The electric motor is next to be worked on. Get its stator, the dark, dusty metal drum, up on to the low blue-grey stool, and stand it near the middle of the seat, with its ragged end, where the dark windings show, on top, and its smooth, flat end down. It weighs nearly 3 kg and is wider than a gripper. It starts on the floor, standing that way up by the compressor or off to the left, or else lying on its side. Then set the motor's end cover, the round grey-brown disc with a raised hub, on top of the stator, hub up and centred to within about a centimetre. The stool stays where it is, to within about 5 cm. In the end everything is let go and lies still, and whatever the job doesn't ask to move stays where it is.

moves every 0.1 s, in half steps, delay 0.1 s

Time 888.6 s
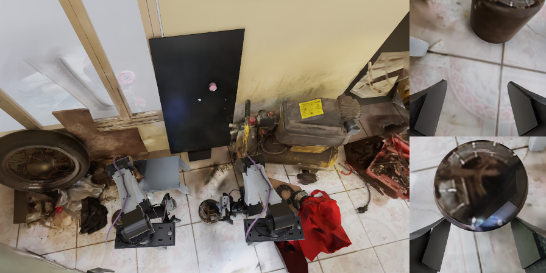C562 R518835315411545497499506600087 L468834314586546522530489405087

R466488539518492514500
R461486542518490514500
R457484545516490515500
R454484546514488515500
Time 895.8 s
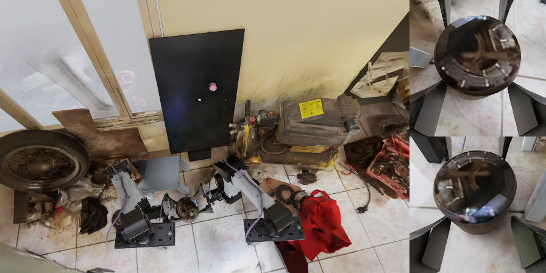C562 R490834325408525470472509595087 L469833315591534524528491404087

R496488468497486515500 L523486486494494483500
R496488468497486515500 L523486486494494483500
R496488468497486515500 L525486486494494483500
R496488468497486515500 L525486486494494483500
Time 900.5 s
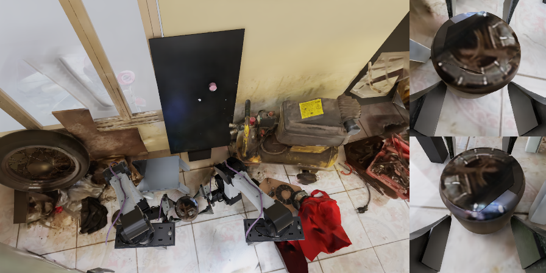C562 R489835323408523468469509595087 L468834315590534526531489406087

R497496505
R492498500500500500500 L504500499
R487500497 L506502501498502500500
R485500496501500498500 L508502500
R483500498 L511502502500504500500
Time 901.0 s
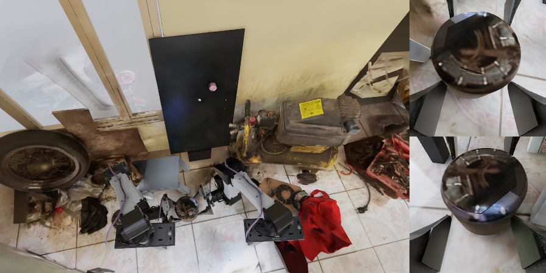C562 R489835322408523467469509595087 L468834315590534526531488406087

R483496496 L513498501501504498500
R479490497503496503500 L515492503503504495500
R478484493504492507500 L517488502504502493500
R475480490504490509500 L521484501503500489500
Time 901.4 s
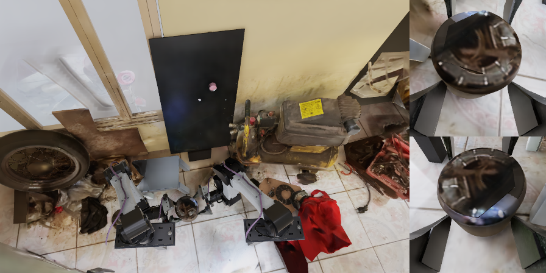C562 R488836323408525469470509595087 L469835315590535525531487406087

R478480487502490510500 L519484502503500489500
R480480486502490510500 L519484502503500489500
R480480486502488510500 L519484502503500489500
R482480486500488510500 L519484502503500489500
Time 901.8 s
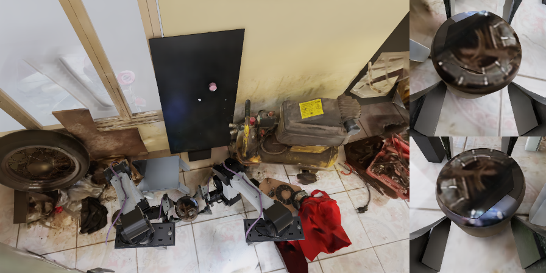C562 R488836323408525469471509595087 L469835315590535525531487406087

R480480486502488510500 L519484502503500489500
R480480486502488510500 L519484502503500489500
R482480486500490510500 L519484502503500489500
R482480486500490510500 L519484502503500489500
R482480486502490510500 L519484502503500489500
R482480486502488510500 L519484502503500489500
R482480486502488510500 L519484502503500489500
R482480486502488510500 L519484502503500489500
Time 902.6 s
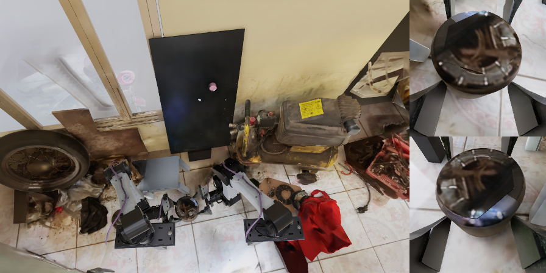C562 R488836323408525469471509595087 L469835315590535525531487406087

R482480486502488510500 L519484502503500489500
R470456476503476522495 L525458510502490475495
R459432467506462532495 L531434519501480463495
R451414467510452543490 L537414524498472449491
R444394466513442554490 L540396527495464437493
R443386469517438560491 L542388529492460432493
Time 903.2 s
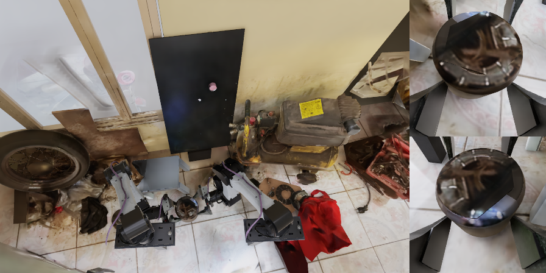C562 R488836323408525469471509595087 L469835315590535525531487406085

R440380471520434565490 L542380531491458428493
R448378482517438564490 L550378527480460425490
R459376491515444562490 L557376523471462421490
R463372501512448559490 L563372522461464417504
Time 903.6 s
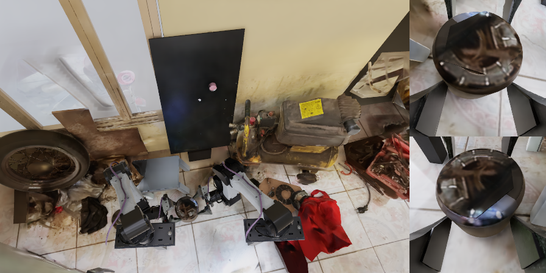C562 R488835323408524468470510595085 L468835315591534524531486406085

R468370512510454557493 L569370520453464415500
R466370523509458553494 L565364521447460416500
R458372521513456554495 L558368519450458422500
R455372534515458552495 L552364518444456423500
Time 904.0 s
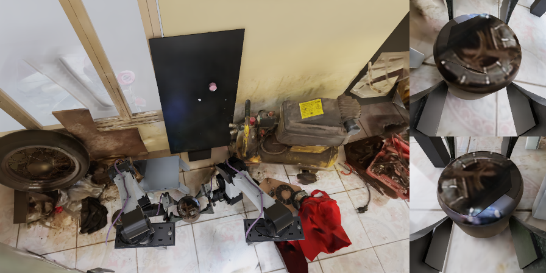C562 R491833323407519469472520594082 L471833316594529519527475407084

R452374549514462550505 L545360526442452423500
R450376549520462551500 L544362528449452426500
R447378562522464548500 L539358532445450427500
R445384563530466548500 L537362534452450429500
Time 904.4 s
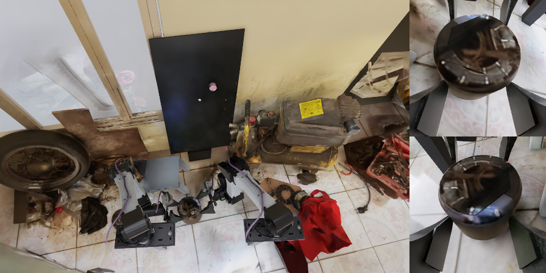C562 R492831322407515467473529592081 L472831315594528518527466410083

R443386571527468545500 L533358541450448430500
R445390569533468543500 L533360541454448431500
R446396565535470543500 L534362539457450432500
R447398568530472540500 L531358542454448431500
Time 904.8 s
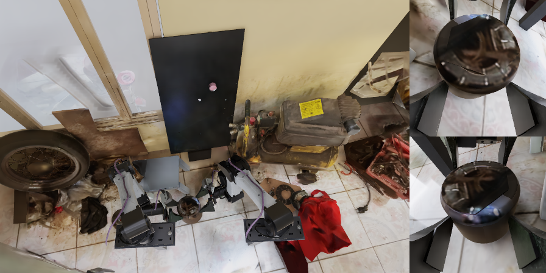C562 R491829324407511466472535589081 L471830315595526518528461412083

R447400568532472540500 L533358541455448433500
R448404566536472539500 L532362540457448434500
R451412559540474538500 L536364537458450436500
R447412560534476531500 L532358538453448433500
